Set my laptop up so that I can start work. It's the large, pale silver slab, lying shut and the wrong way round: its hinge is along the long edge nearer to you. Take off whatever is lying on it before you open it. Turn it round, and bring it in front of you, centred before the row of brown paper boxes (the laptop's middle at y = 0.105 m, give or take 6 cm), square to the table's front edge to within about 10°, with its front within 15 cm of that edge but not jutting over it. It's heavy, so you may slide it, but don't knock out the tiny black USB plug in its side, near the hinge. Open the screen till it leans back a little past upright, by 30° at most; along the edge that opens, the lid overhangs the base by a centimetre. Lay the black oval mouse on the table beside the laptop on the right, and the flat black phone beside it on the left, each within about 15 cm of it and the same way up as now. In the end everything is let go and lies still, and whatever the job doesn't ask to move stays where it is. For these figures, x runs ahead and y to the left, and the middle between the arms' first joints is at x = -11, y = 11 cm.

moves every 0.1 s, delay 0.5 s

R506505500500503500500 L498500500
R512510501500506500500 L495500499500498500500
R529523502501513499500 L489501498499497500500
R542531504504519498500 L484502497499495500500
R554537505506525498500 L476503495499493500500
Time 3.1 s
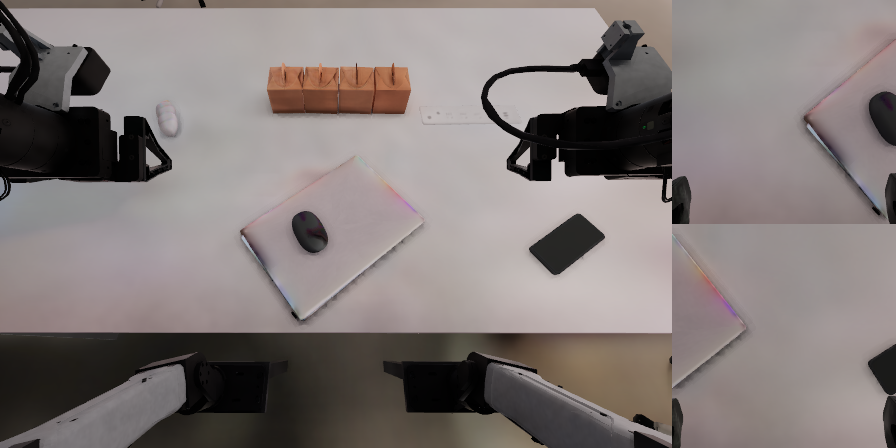C565 R568573305501589545600497504098 L433572302502590544600498500098

R559536509509528496500 L472504494498492500500
R563535513510529495500 L469505493498492500500
R565535515511529494500 L469506494497492500500
R567535516511530494500 L470506494497493500500
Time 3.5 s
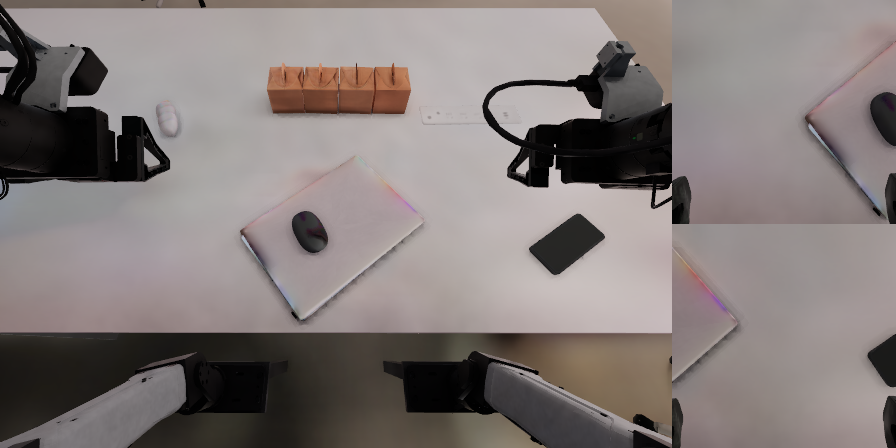C565 R573579304503591541600498497098 L431572302501590544600498502098

R569539517511530494500 L470505494497493499500
R569541516510531494500 L470504494498493500500
R569540515510531493500 L470502494499492500500
R568536515511530492500 L475499495500494500500
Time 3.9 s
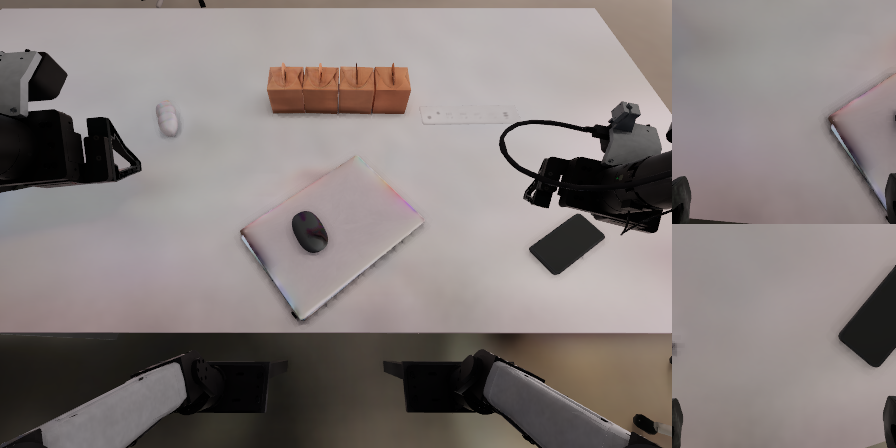C565 R592598303517591538594497465098 L420573299494590543599500515098

R566534513511529491500 L478498497500495500500
R554523511510524492500 L484497499
R542514510509519493500 L489497500501499500500
R527502509507512493500 L494497500
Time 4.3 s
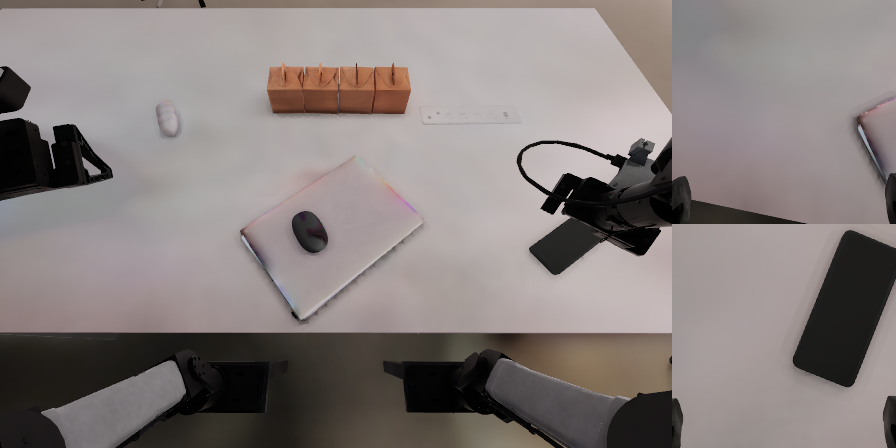C565 R611614305531589533578496438098 L410576297490592538597500526098

R517497507506507495500 L498496501
R511496505504505496500 L499496502
R508497503503503497500 L500496502
R506498502502503498500 L500496502
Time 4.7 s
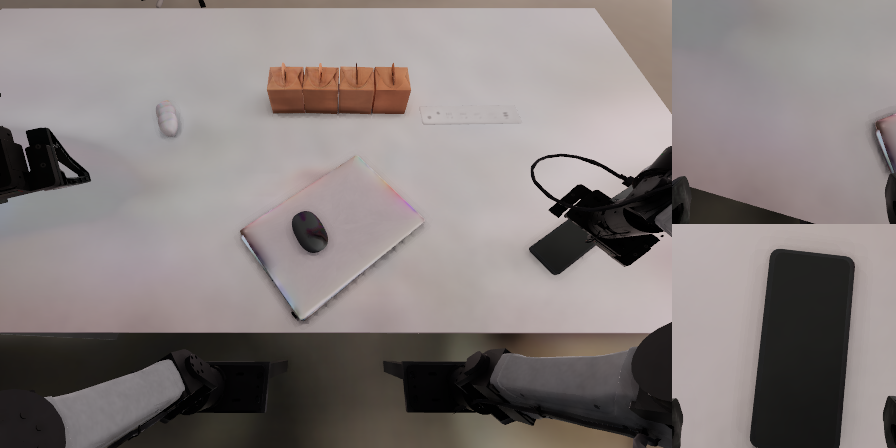C565 R626626308542586528561496421098 L404576295487592537595500532098

R505499501501502498500 L500496502
R504500500 L500497502
R503501500 L500498501
R502501500
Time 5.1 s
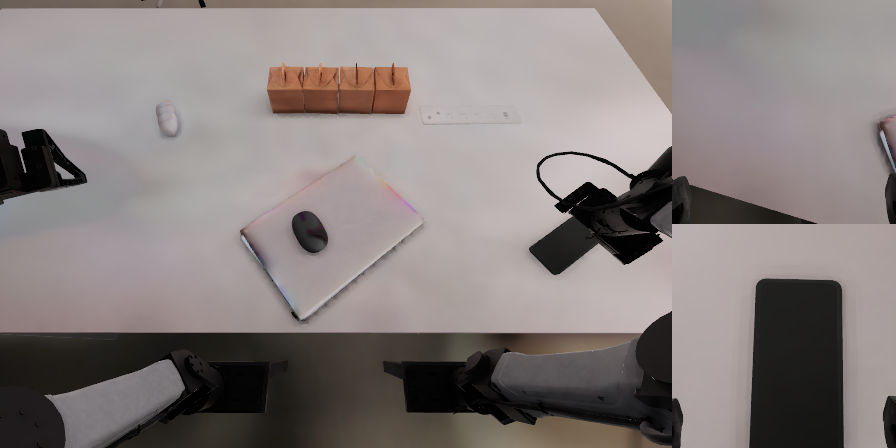C565 R629626309546584530558498418098 L403576295487592537595501532098

hold
hold
hold
hold
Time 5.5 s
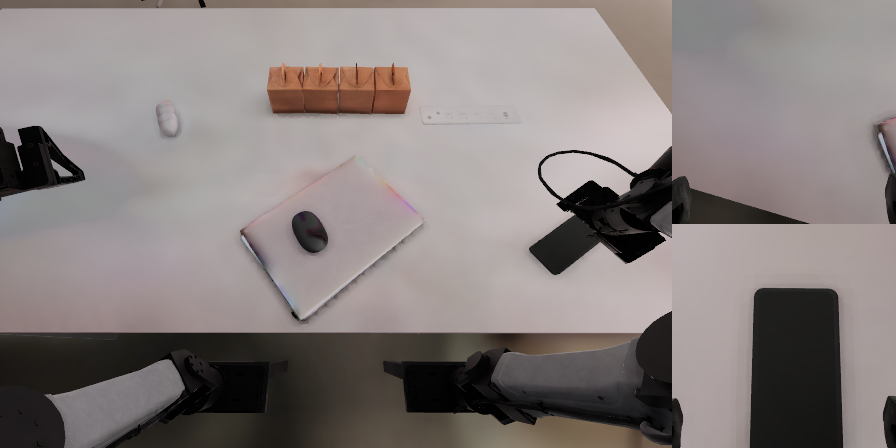C565 R631625310548583530556498417098 L403575296487592538595500531098

R501508499
R503516499
R506534497500501501500
R508547497
R507545499
R506536503502498499500
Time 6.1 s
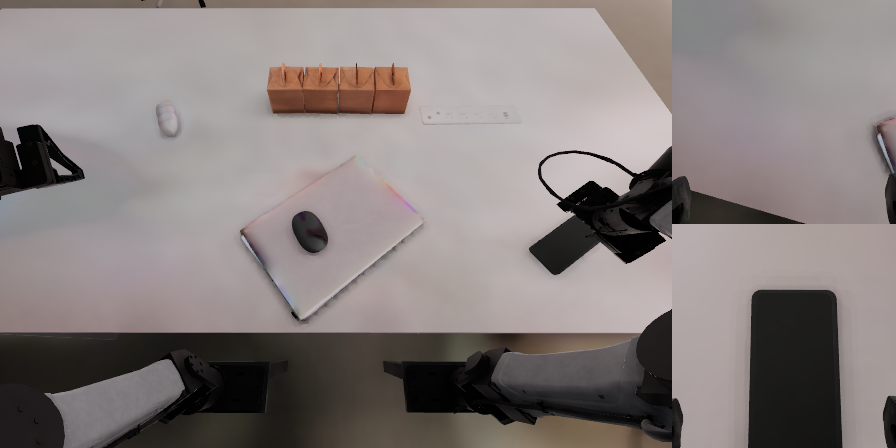C565 R631626310548583530556497417098 L403575296487591539595500531098

R505517508504498497500
R505506510505497496500
R503500509504497497500
R501499507503497499500
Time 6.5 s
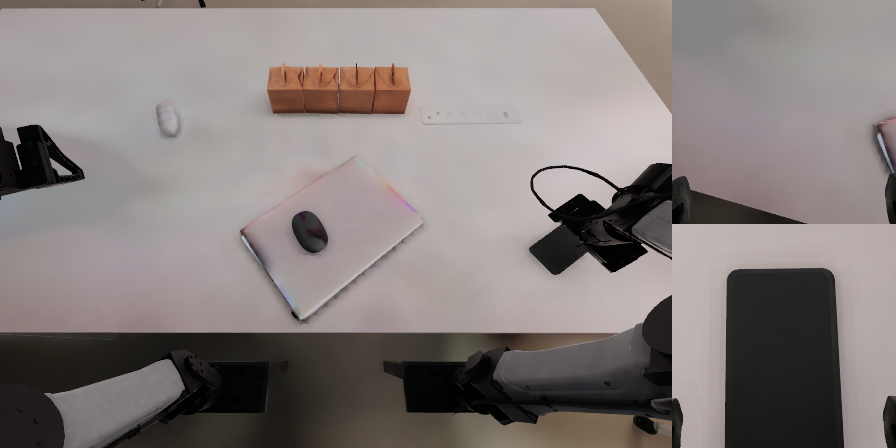C565 R632640306546585525553496415098 L403575296488592538595500531098

R499500504501497500500
R497501503
R497501503
R497502503
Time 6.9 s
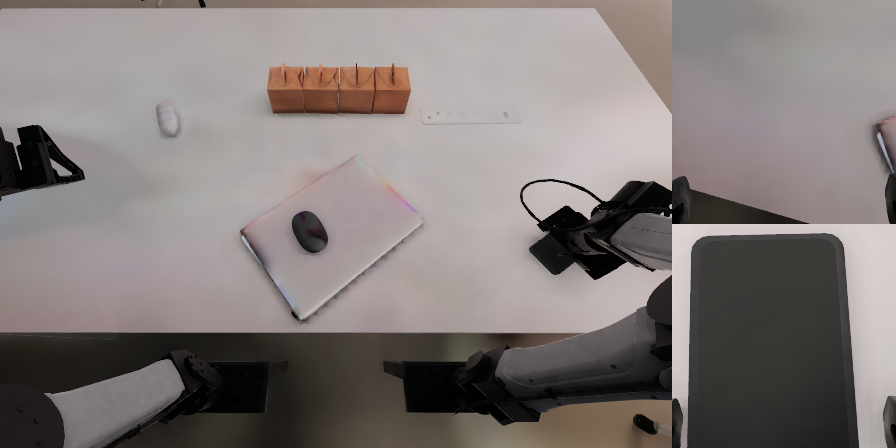C565 R634645307548583527553497415098 L403575296488592538595500531098

R497502502
R498501502
R498501501
hold
hold
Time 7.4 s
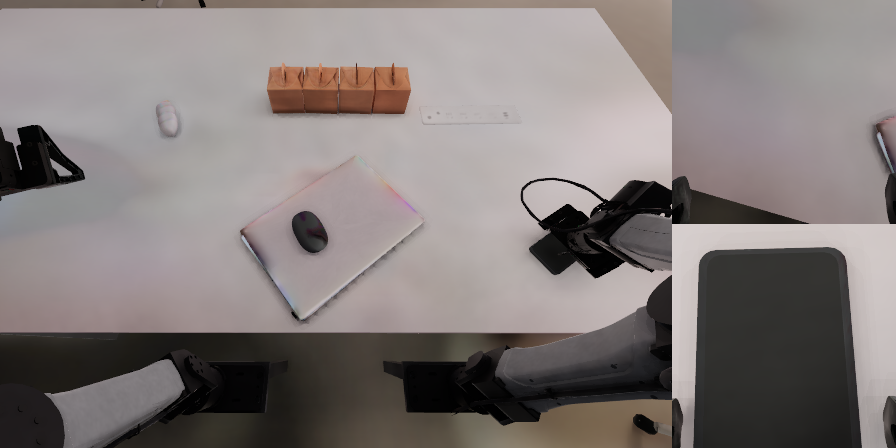C565 R634645308548583528553498415098 L403575296488592538595500531098

hold
R500500499500500500494
R500500499500500500494
R500500500500500500489
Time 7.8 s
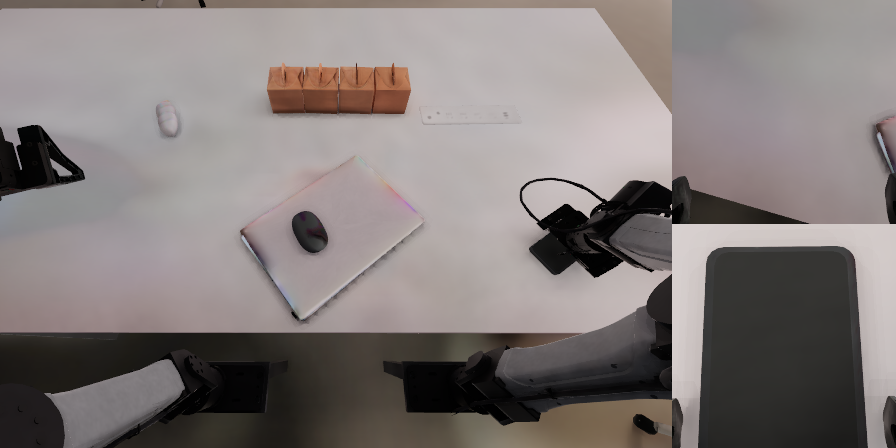C565 R634645308548583529555498417098 L403575296488592538595500531098

R500500500500500500489
R500500500500500500489
R501499500500500500489
R500499500500500500489
R500500501500500500489
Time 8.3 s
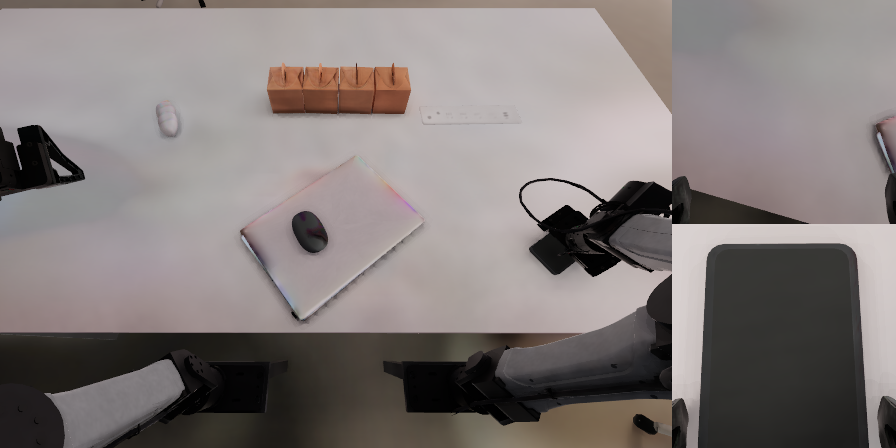C565 R634645308547583529555498417089 L403575296488592538595500531098

R500500500500500500494
R500500500500500500494
R500488501501500499494
R500476502503500498504
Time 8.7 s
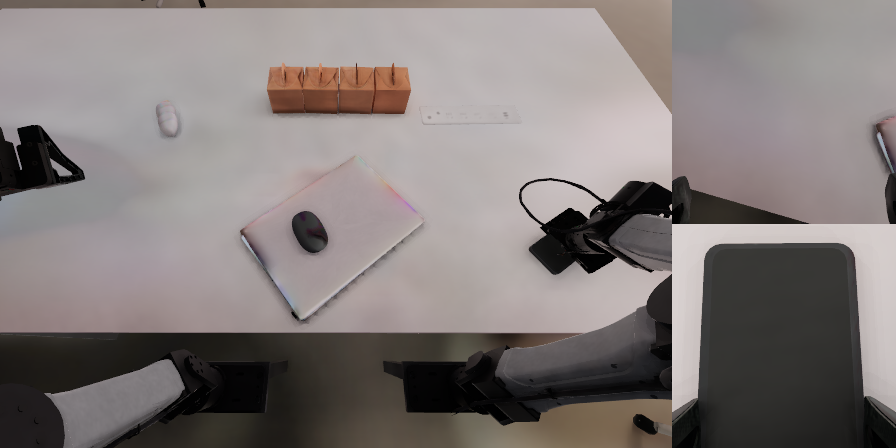C565 R634645308547583529555498417076 L403575296488592538595500531098

R489463503503498498500
R477451504503496498500
R458445508504492497500
R441449511504489496500
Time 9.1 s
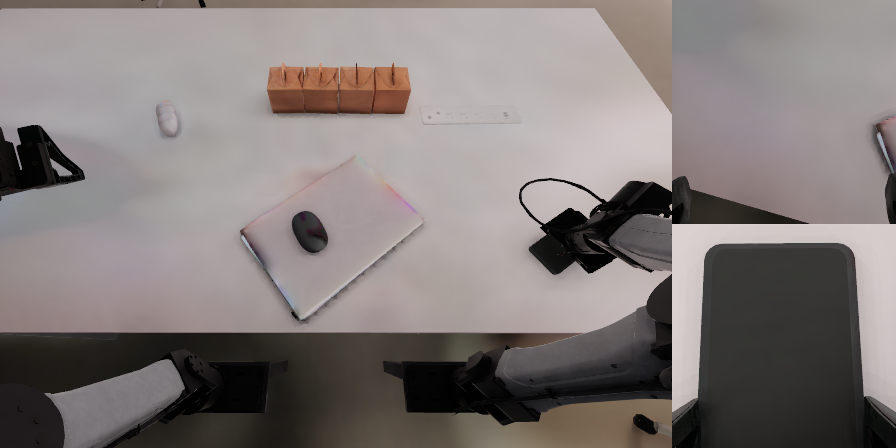C565 R634645308547583529555498417076 L403575296488592538595500531098

R428462508502488498500
R424473504501488499500
R424478501501490499500
R425479501501491499500
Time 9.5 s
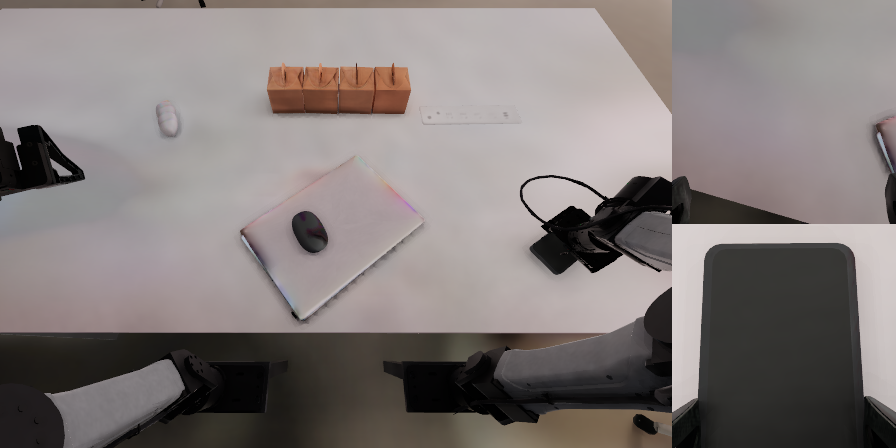C565 R628637309546583532559498419076 L403575296488592538595500531098

R426478501502491499500
R428479501503492498500
R429483499502493498500
R430487498501493498500
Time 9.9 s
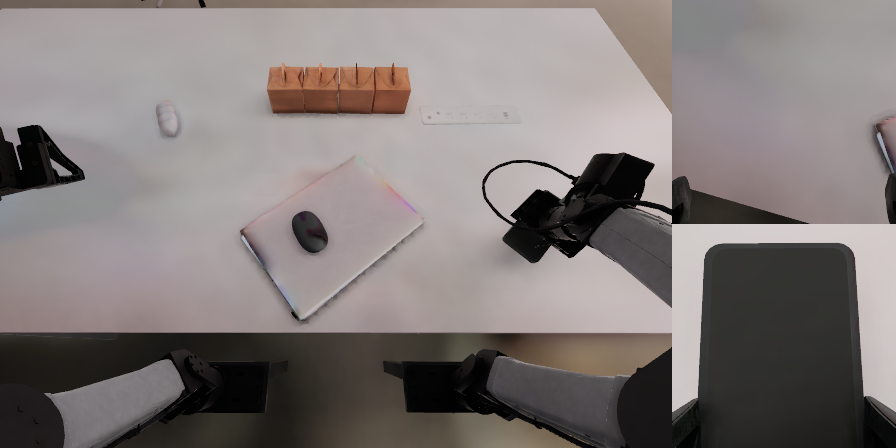C565 R601629312538583541574499433076 L403575296488592538595500531098

R431489498501494498500
R432486500502494498500
R432483505504494498500
R431480507505494499500
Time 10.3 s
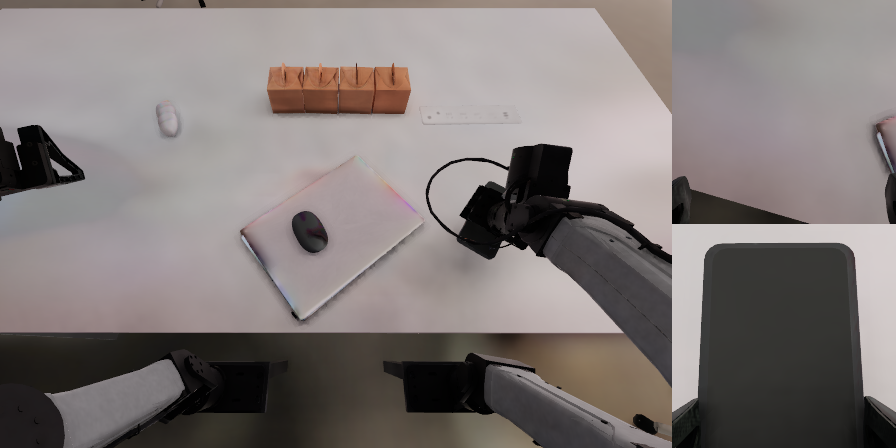C565 R572625313529583547586499449076 L403575296488592538595500531098

R430480506506494499500
R429481506506494499500
R428482505506494499500
R428483505506493499500
